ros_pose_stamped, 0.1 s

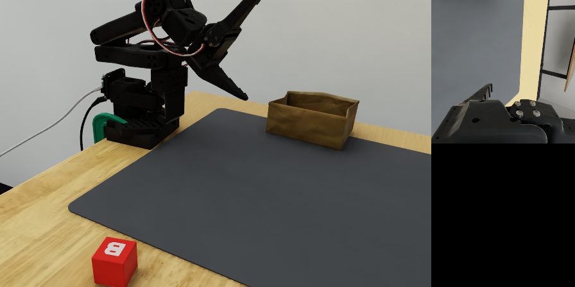R 161 -36 120, 78 -18 -60, 59 -8 80, 115. Camera 284 -497 262, -30 85 -44, 93 36 5
pose: {position: {x: 0.1606, y: -0.0358, z: 0.1197}, orientation: {x: 0.683, y: 0.576, z: 0.271, w: 0.357}}
gripper: {position: 0.1152}

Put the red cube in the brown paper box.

pose: {position: {x: 0.1619, y: -0.0388, z: 0.1188}, orientation: {x: 0.688, y: 0.578, z: 0.265, w: 0.350}}
gripper: {position: 0.1047}
